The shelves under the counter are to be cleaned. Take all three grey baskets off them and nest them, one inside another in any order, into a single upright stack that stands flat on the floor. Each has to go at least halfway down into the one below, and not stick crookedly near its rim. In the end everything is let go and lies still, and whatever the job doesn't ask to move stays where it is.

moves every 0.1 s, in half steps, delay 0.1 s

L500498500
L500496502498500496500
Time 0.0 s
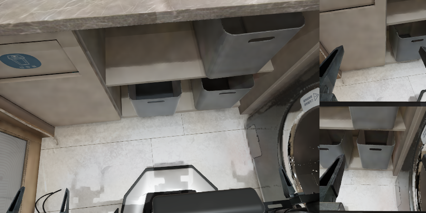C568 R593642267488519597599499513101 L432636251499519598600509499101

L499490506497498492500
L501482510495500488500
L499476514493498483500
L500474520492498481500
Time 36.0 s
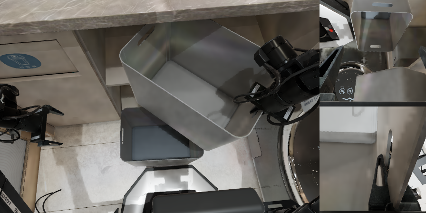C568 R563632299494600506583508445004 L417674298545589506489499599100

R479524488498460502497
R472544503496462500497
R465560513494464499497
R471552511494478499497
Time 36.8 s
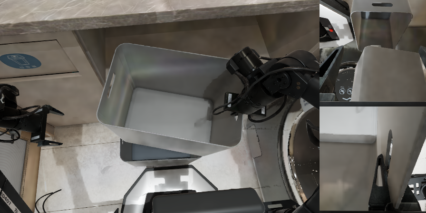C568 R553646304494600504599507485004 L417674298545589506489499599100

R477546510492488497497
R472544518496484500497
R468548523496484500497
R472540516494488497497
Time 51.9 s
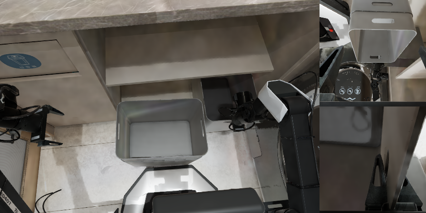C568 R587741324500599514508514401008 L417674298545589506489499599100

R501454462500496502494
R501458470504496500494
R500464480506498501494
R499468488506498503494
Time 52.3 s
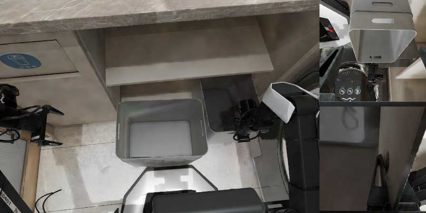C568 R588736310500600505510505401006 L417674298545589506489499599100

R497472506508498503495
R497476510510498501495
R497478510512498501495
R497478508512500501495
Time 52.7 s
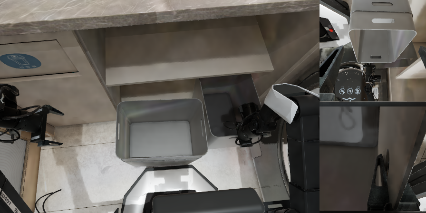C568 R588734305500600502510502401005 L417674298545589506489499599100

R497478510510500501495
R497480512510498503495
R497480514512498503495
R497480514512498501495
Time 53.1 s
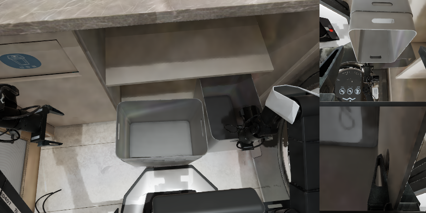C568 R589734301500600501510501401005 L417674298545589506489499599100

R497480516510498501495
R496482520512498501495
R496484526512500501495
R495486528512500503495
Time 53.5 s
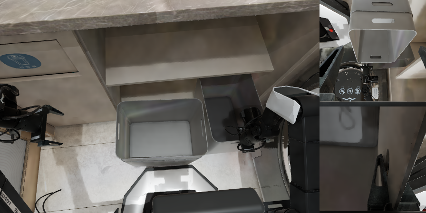C568 R589733299500600501511501401005 L417674298545589506489499599100

R495486528512498503495
R495484528512498501495
R493484528512498501495
R496488524510500501495
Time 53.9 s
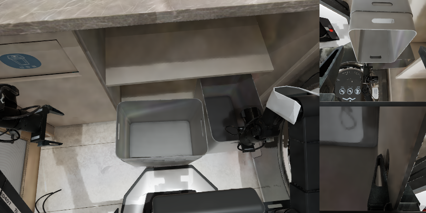C568 R589732300500600502511502401005 L417674298545589506489499599100

R497494514506500501495
R500498504
hold
hold
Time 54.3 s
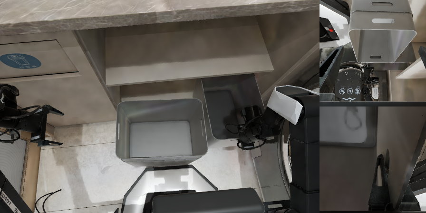C568 R589731302500600506511506401004 L417674298545589506489499599100

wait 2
R506492478
R512486457498500502496
R516480435
R517480423494502499497
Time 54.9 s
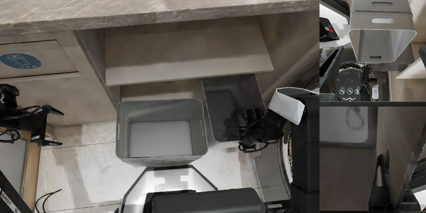C568 R589729298499600507512507401004 L417674298545589506489499599100

R517480423494502499497
R513474425494500499497
R511470427494500497497
R509466426
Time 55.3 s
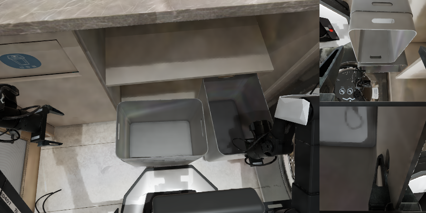C568 R592725284500600503511503401004 L417674298545589506489499599100

R507480450
R507458448492500499497
R510430437492500497497
R509400449
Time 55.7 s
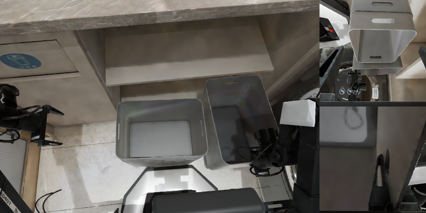C568 R593717275500600501511501401004 L417674298545589506489499599100

R507390467
R503384490504500500497
R499384512512500501497
R498384524516500501497
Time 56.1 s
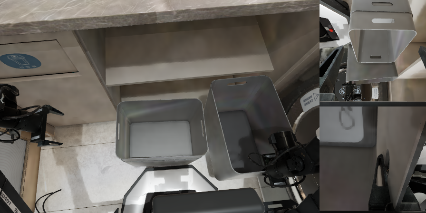C568 R595696266501600497511497401004 L417674298545589506489499599100

R496382522516500503497
R499382514512500503497
R499382512512500501497
R501380516512496501497
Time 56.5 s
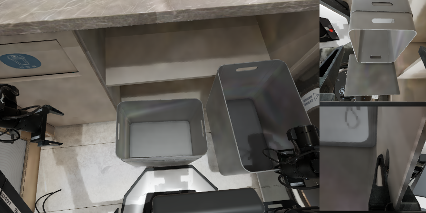C568 R595673266501600503512503401004 L417674298545589506489499599100

R502378520512490501497
R498392522510478501497
R494410522506470503497
R486444523502464502497
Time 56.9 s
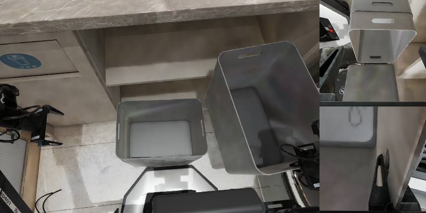C568 R595653267500600507524507403004 L417674298545589506489499599100

R478470522500464504497
R471488528498464502497
R467494527498462502497
R463496533500462502497
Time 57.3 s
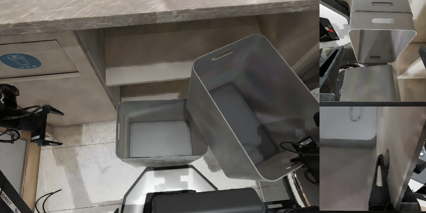C568 R591647270498600506548506412004 L417674298545589506489499599100

R459496536500460502497
R454498546500460502497
R449498552500460504497
R445498557502462504497
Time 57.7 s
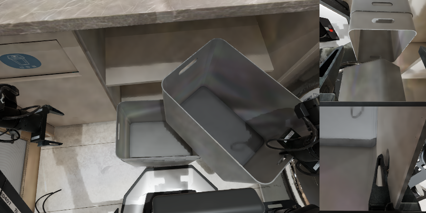C568 R585647276497600504570505429004 L417674298545589506489499599100

R442496561502462504497
R440496565502464504497
R438498565500464504497
R454498544498476504497
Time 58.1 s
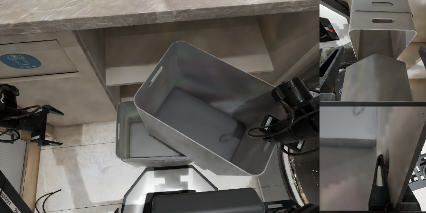C568 R575647287496600504587506450004 L417674298545589506489499599100

R454498542498478502497
R448496545498474502497
R448498545498474504497
R442496543497474506497
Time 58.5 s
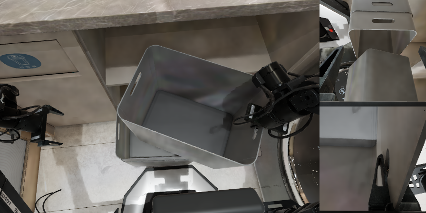C568 R567647295496600503594504467004 L417674298545589506489499599100

R442494545498472504497
R442496543498476504497
R442498539498478502497
R449498533498480502497
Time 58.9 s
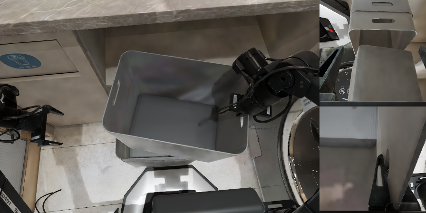C568 R558647304496600502599504484004 L417674298545589506489499599100

R451498530498480502497
R456496522498484504497
R471498511498490504497
R475498508498492504497
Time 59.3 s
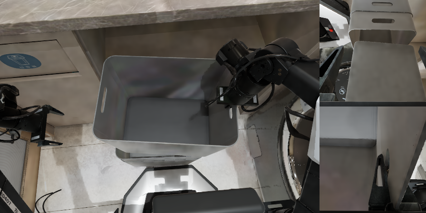C568 R551646309497600503600503495004 L417674298545589506489499599100

R477498506496492502497
R475498506496492502497
R477500506498492504497
R480498504498494504497
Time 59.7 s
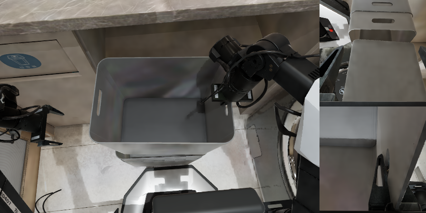C568 R548646312498600502600502500004 L417674298545589506489499599100

R480498504498494504497
R480498504496494504497
R482500500496494504497
R488500497
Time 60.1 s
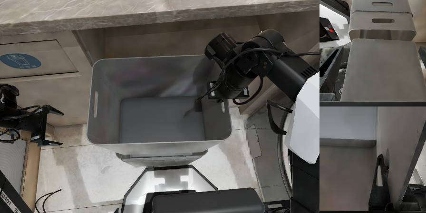C568 R545646314498600503600502504004 L417674298545589506489499599100

R491498493
R493498493
R493498493
R493500491
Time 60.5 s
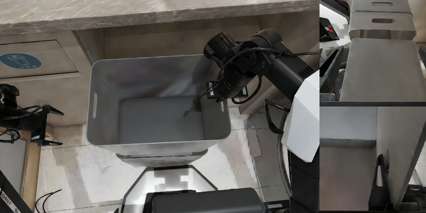C568 R545646314498600503600502505004 L417674298545589506489499599100

R495500493
R496500496
hold
hold
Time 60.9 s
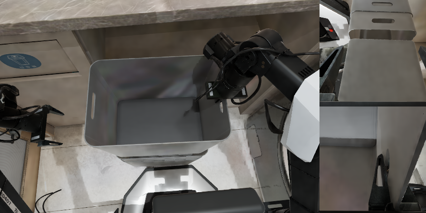C568 R544646313496600501600504505004 L417674298545589506489499599100

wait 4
R504514504
R509528509
R513538507
R518538504
R512536501
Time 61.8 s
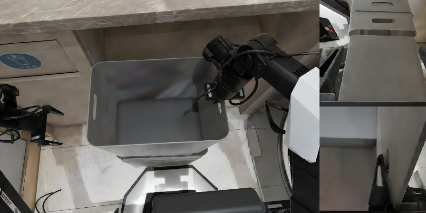C568 R544651314495600501600505506004 L417674298545589506489499599100

R508536499
R506536497
R508538497
R508554499
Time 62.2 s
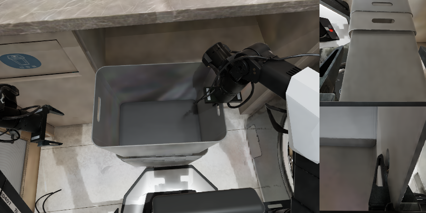C568 R545659315495600502600504505004 L417674298545589506489499599100

R506570501
R506554499
R508558499496502498497
R508566501
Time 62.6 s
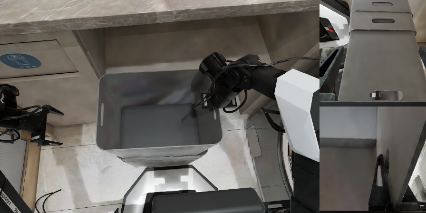C568 R545669315495600501600505506004 L417674298545589506489499599100

R506562499
R508568499
R510568499498500500497
R510570499
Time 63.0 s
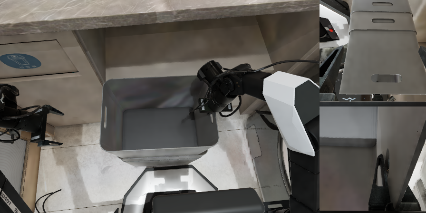C568 R545681315495600501600505505004 L417674298545589506489499599100

R508550499
R506540499
R506534499
R506536499
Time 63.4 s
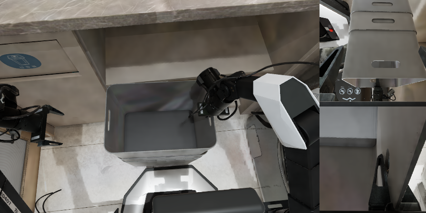C568 R546690316495600500600505505004 L417674298545589506489499599100

R506532499
R506520499
R506516499
R504518498
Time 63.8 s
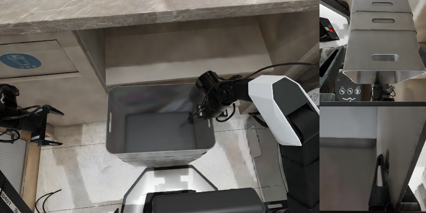C568 R546694316495600500600505505004 L417674298545589506489499599100

R504522498
R504522498
R504522498
R504518498
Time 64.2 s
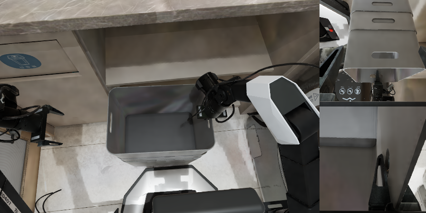C568 R546697316494600500600506505004 L417674298545589506489499599100

R504514498
R504508496
R504506498
R504506498
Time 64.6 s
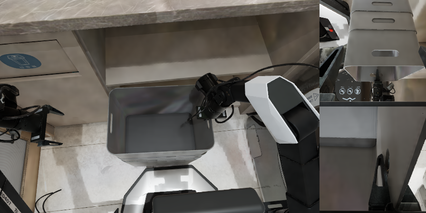C568 R546698316494600500600506505004 L417674298545589506489499599100

R504506496
R504506498
R504504498
R504502498
R504502498498500498540
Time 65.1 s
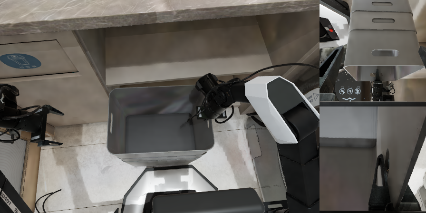C568 R546698316494600500600506505004 L417674298545589506489499599100

R504500498498500498540
R511482495498500496540
R511464493496500496540
R510432499498500498540
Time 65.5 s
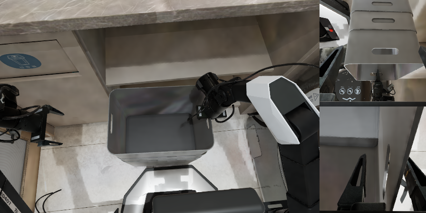C568 R546696316493600500600507505054 L417674298545589506489499599100

R508412503500500498539
R512400499500500498523
R515398493500500498509
R532406481
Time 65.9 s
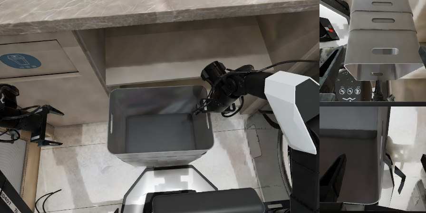C568 R547678315493600500600507505100 L417674298545589506489499599100

R547414470
R556442463
R558472463
R552492463492500495500
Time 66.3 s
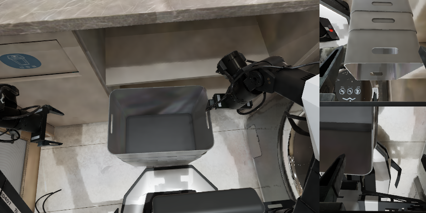C568 R554662312492600504600508506100 L417674298545589506489499599100

R543496468492500495500
R530500477494502495500
R526502480
R526506478494500495500
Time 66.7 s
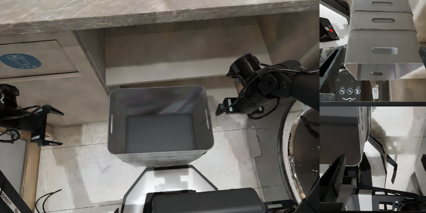C568 R560660308493600502600507505100 L417674298545589506489499599100

R526506480494500495500
R524506482
R522508482
R522508482494500497500
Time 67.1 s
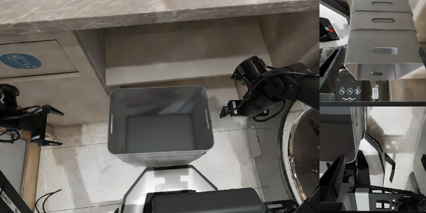C568 R563660306493600502600507506100 L417674298545589506489499599100

R522506482494500497500
R517506486494502495500
R511506487494502495500
R509508489494500497500
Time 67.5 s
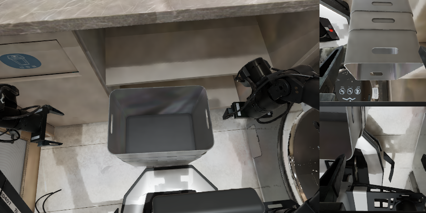C568 R565660304493600502600507506100 L417674298545589506489499599100

R509508491
R509508491494500495500
R509508491496500496500
R507506493
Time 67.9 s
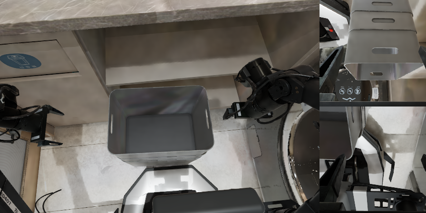C568 R565660304493600501600507505100 L417674298545589506489499599100

R505504494
R504502498
hold
hold
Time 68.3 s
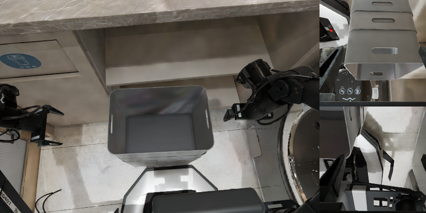C568 R566661303493600501600507505100 L417674298545589506489499599100

hold
hold
hold
hold
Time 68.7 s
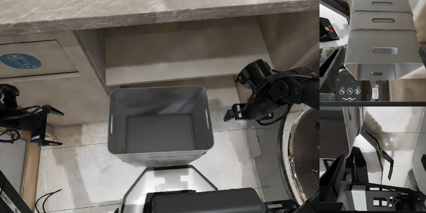C568 R566661303494600500600506505100 L417674298545589506489499599100

hold
hold
hold
hold
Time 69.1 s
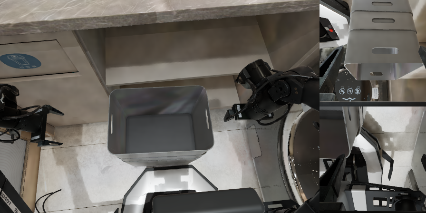C568 R566661303494600500600506505100 L417674298545589506489499599100

hold
hold
hold
hold
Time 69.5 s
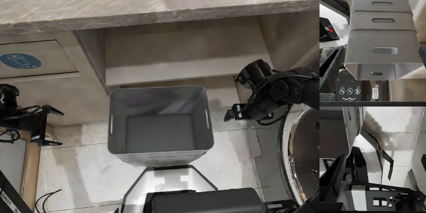C568 R566661303494600500600506505100 L417674298545589506489499599100

done
